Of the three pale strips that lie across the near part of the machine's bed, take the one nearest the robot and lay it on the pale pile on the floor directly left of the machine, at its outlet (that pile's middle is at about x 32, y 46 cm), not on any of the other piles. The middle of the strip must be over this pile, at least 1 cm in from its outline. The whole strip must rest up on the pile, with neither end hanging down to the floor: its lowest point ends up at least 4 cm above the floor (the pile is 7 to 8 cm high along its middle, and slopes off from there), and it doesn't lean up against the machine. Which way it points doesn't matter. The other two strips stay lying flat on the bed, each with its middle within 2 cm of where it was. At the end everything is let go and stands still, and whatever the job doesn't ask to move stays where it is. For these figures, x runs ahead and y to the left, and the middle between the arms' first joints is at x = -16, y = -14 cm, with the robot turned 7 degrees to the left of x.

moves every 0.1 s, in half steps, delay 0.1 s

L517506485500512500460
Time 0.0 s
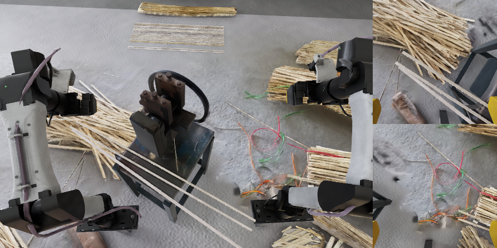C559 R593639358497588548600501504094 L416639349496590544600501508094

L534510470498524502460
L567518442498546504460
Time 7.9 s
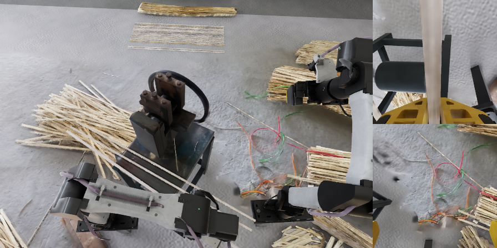C559 R593639357497588547600501504094 L503681277497598520447516417009

L513404511492496498500
L516430507492498496500
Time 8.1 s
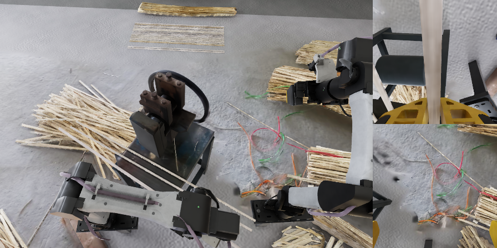C559 R593639357497588547600501504094 L501675277495598521448515416009

L520468503494500496500
L512496497494502500500
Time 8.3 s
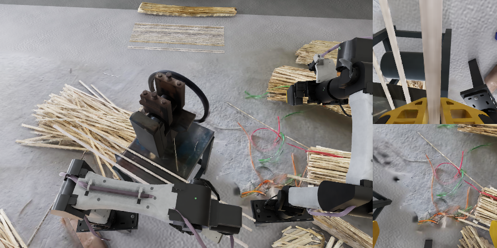C559 R593639357497588547600501504094 L502669279497598520450516415009

L512500497494502502500
L510500497494502502500
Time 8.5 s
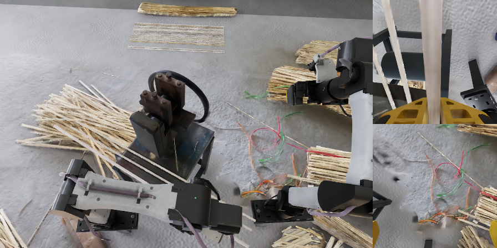C559 R593639357497588547600501504094 L502669279497598520450516415009

L510500497494502502500
L510500495494502502500
L512500495494502502500
L512500497
L510500497
L510500497
L510500495
L510500495
L510500495
L512500495
L512500495
L510502497
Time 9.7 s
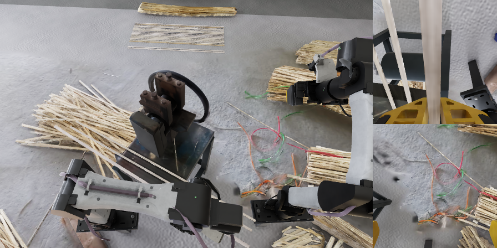C559 R593639357497588547600501504094 L503668279498598519450515415009

L508502498
L508502498
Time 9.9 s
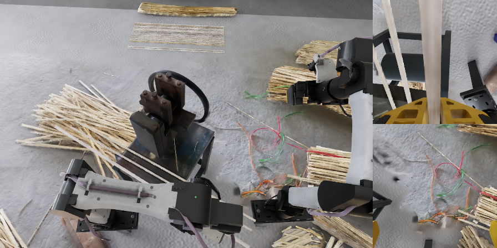C559 R593639357497588547600501504094 L503668279498598519449515415009

L506502498
L504502498
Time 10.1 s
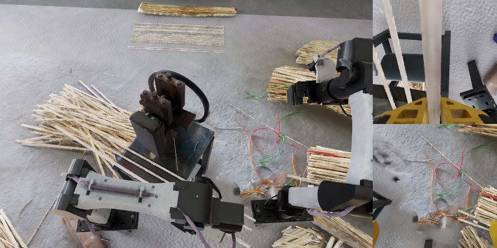C559 R593639357497588547600501504094 L503668279497598518449515415009

L504502498
L504502498
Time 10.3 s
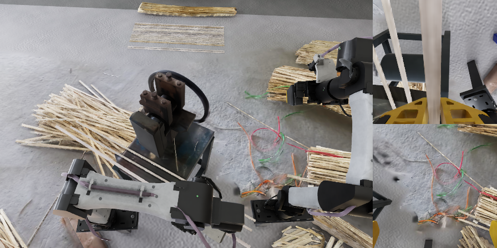C559 R593639357497588547600501504094 L503668279497598518449514415009

L504502498
L504502498
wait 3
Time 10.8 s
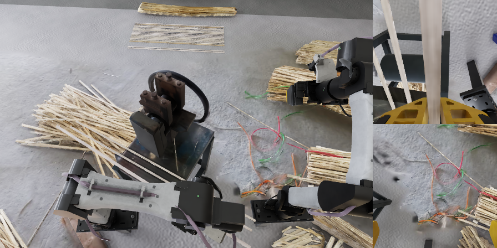C559 R593639357497588547600501504094 L503668278497598518449514415009

hold
hold
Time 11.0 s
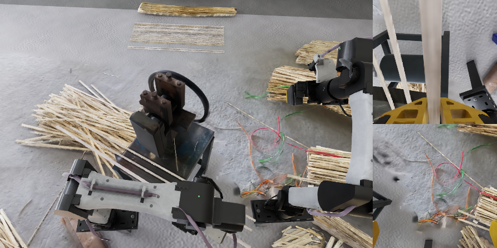C559 R593639357497588547600501504094 L504668278497598517449513415009

hold
L477500513502498500500
L457500526502494498500
L411502547502488498500
